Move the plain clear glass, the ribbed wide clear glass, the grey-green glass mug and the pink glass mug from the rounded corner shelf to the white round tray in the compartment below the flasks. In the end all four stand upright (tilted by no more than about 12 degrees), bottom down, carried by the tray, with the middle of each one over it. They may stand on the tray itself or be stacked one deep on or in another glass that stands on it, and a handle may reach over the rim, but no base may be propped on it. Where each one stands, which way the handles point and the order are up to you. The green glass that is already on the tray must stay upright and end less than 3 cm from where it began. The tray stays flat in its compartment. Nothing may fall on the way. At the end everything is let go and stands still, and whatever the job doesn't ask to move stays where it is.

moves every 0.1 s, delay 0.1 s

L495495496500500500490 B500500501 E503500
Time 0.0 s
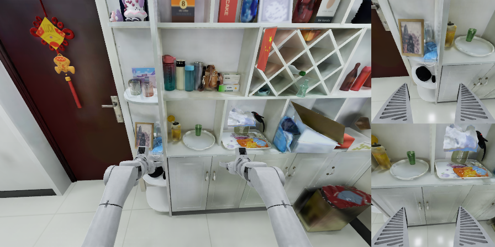C531 R564659409505564576600496497119e551602259 L449661407500565576600501499119e435602259 E500530

L489489492500501500490
L478480482501502500500
L471473476
L463467469501502500500
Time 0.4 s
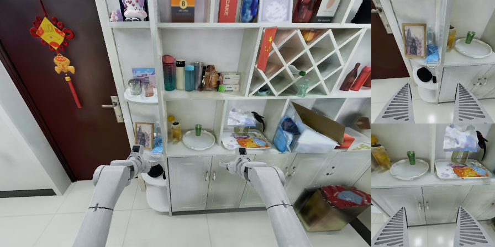C531 R564659409505564576600496497119e551602259 L443654403501564577600501498109e431602254 E500530

L461462466501504500500
L458461465501504501500
L460461465501504501500
L461461465501504501500
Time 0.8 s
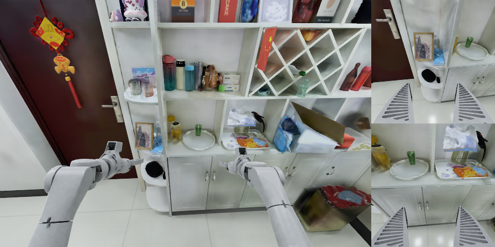C531 R564659409505564576600496497119e551602259 L427638390505562579600501494109e419599243 E500530

L461461465501503501500
L461462465501503501500
L462462465500504500500
L462463465500504500500
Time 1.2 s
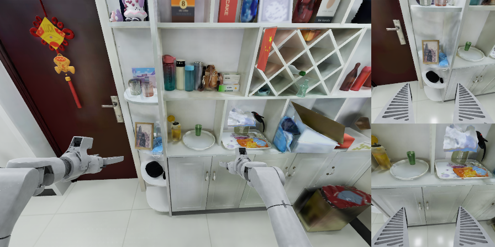C531 R564659409505564576600496497119e551602259 L410620377508560580599501490109e407592232 E500530

L462462466501504501500
L463463466501504501500e474466468
L463462467501504501500e476463469
L461463467500504501500
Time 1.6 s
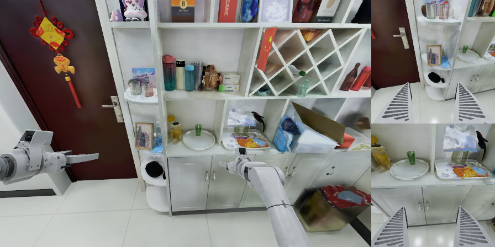C531 R564659409505564576600496497119e551602259 L393603363512558581599501485109e397580220 E500530

L462463467500504500500
L462463467501504500500
L462463468501504500500
L462463468500504500500
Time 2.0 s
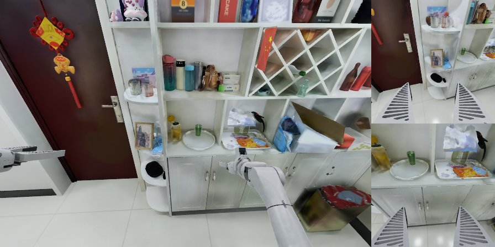C531 R564659409505564576600496497119e551602259 L377586349516556581598501480109e390566209 E500530

L462462468500504500500e488454479
L461462468501504500500e490451480
L460465467500503500500
L464469470500503500500
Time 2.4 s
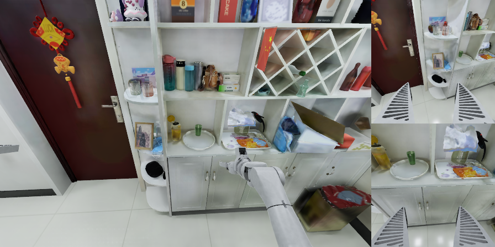C531 R564659409505564576600496497119e551602259 L362570337519554582597502476109e387552202 E500530

L467471475500503500500
L475479482e495461494
L485487488
L492497493
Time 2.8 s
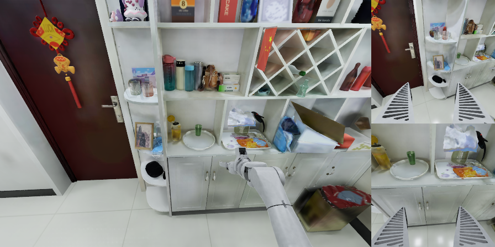C531 R564659409505564576600496497119e551602259 L349557326523553582596501473109e384537199 E500530

L499500498e500490498
L501499501e500494499
hold
hold
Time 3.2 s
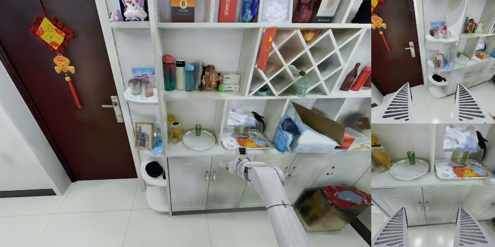C531 R564659409505564576600496497119e551602259 L348557325523554581596501472109e384533199 E500530

B505500497
B510500493
B515500490
B519500490
B521500488
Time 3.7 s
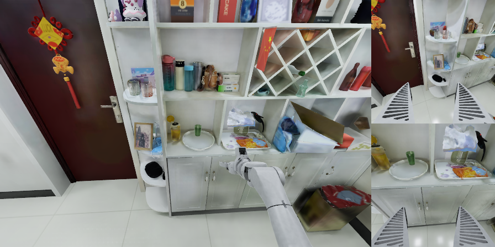C531 R565659409505564576600496497119e551602259 L348557326523554581596501472109e384532199 E500530

B522500488
B522500488
B522500488
B522500488
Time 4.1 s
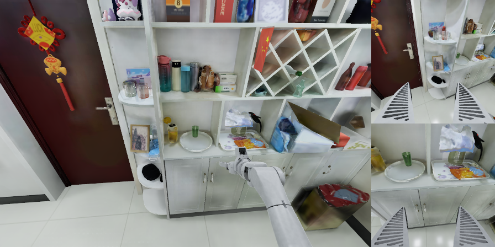C530 R567658407505564576600496497119e554602258 L350556324523554581596501472109e386532198 E500530

B522500488
B521500488
B521500488
B521500488
